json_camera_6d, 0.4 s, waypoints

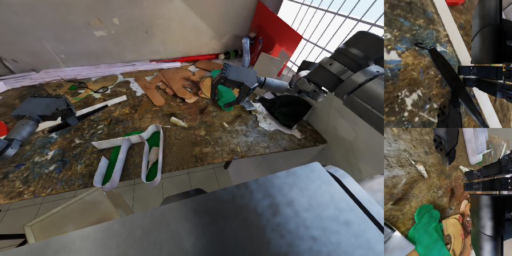R 146 -131 633, -24 65 72, 50 72 -48, 50, tips -108 -44 147, -127 -96 150, -105 -116 149, -51 -80 42, -35 -101 41. L -628 -37 675, -11 62 77, -79 -53 31, 22, tips -112 58 141, -115 95 140, -83 101 135, -47 84 40, -29 104 41. Base. Head -14 52. Camera 568, 0 -61 -79
{"right": {"position": [0.146, -0.131, 0.633], "rotation": [0.834, -0.242, 0.496, 0.496, 0.723, -0.481], "gripper": 0.050, "thumb": [-0.108, -0.044, 0.147], "index": [-0.127, -0.096, 0.150], "middle": [-0.105, -0.116, 0.149], "ring": [-0.051, -0.080, 0.042], "little": [-0.035, -0.101, 0.041]}, "left": {"position": [-0.628, -0.037, 0.675], "rotation": [-0.598, 0.579, -0.555, -0.794, -0.526, 0.306], "gripper": 0.022, "thumb": [-0.112, 0.058, 0.141], "index": [-0.115, 0.095, 0.140], "middle": [-0.083, 0.101, 0.135], "ring": [-0.047, 0.084, 0.040], "little": [-0.029, 0.104, 0.041]}, "base": [0.000, 0.000, 0.000], "head": [-0.251, 0.900]}

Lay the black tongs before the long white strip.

{"right": {"position": [0.146, -0.131, 0.633], "rotation": [0.834, -0.242, 0.495, 0.495, 0.724, -0.481], "gripper": 0.048, "thumb": [-0.108, -0.044, 0.147], "index": [-0.127, -0.096, 0.150], "middle": [-0.105, -0.116, 0.149], "ring": [-0.052, -0.080, 0.041], "little": [-0.035, -0.101, 0.041]}, "left": {"position": [-0.628, -0.017, 0.704], "rotation": [-0.594, 0.584, -0.553, -0.797, -0.519, 0.308], "gripper": 0.014, "thumb": [-0.112, 0.057, 0.141], "index": [-0.115, 0.095, 0.140], "middle": [-0.082, 0.101, 0.135], "ring": [-0.047, 0.084, 0.039], "little": [-0.029, 0.104, 0.041]}, "base": [0.000, 0.000, 0.000], "head": [-0.249, 0.898]}
